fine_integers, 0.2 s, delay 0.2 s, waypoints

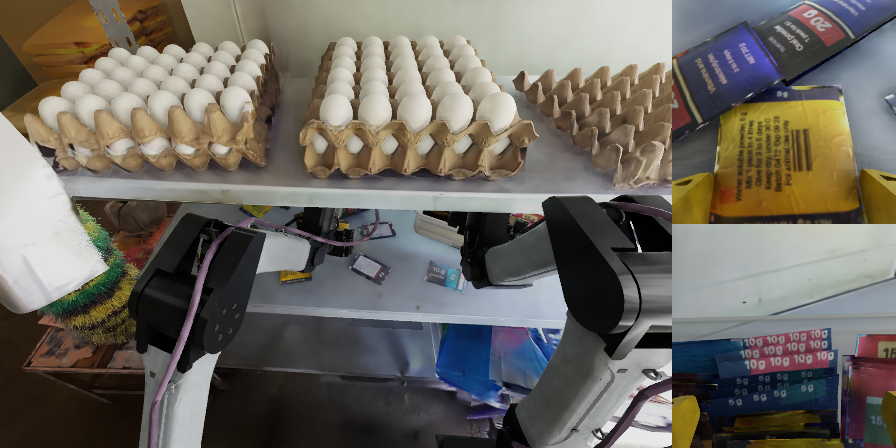R 431 -382 97, 75 -59 -31, -61 -79 1, 94. L 504 -29 12, 71 -28 -65, -36 -93 0, 72. Camera -4 5 598, 68 -6 -73, -14 -99 -4
43077,-38150,9694,21480,-7290,15557,9376,50428,-2887,1242,26761,-5037,12279,7245

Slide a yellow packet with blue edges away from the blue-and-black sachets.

43079,-38136,9724,21359,-7281,15619,9408,49113,-2438,897,27002,-5089,11824,6792
